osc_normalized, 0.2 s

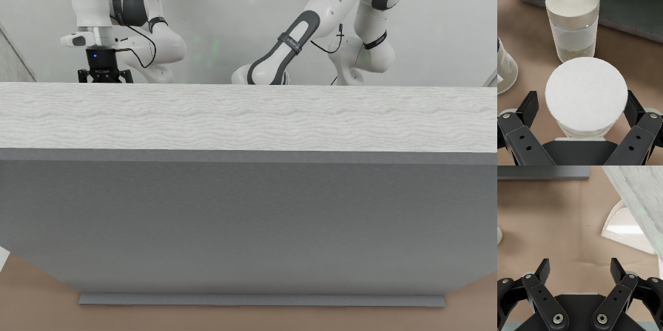R 374 -447 273, 47 0 -88, 0 -100 0, 87. L 477 70 98, 71 37 -60, 44 -90 -2, 88. Camera 1055 -30 879, -60 0 -80, -1 100 1

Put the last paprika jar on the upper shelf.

[0.000, 0.000, 0.000, 0.000, 0.000, 0.000, -1.00, 0.002, -0.001, 0.002, 0.000, 0.000, 0.000, -1.00]
